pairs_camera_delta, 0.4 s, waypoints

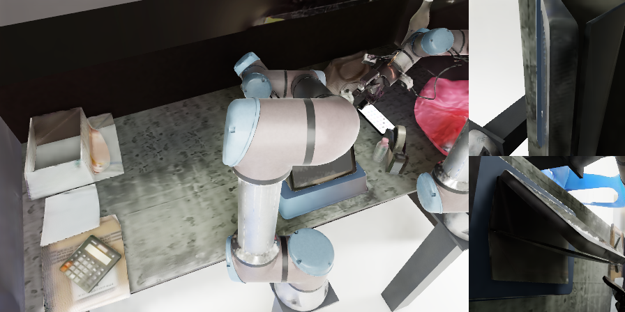R 418 -184 1261, -72 68 11, -45 -35 -82, 88. L 236 -69 1177, 67 65 36, -29 -21 93, 71. Camera 1045, 0 -66 -75

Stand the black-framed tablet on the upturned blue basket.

R: position x=+0 y=+0 z=+0 grip=-1 | L: position x=-27 y=-15 z=-22 rotation rx=+0.1 ry=+0.0 rz=+0.1 grip=+4
